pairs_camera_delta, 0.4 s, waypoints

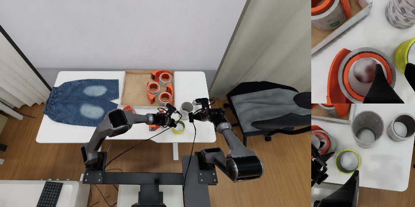R 252 75 939, -6 13 99, 99 -11 8, 99. L 87 108 1065, 27 12 96, 79 53 -29, 37. Camera 1061, 1 -48 -88

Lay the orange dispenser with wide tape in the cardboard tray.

R: position x=+0 y=+0 z=+0 grip=+1 | L: position x=-5 y=+13 z=+18 rotation rx=-0.9 ry=-1.0 rz=+0.3 grip=+1
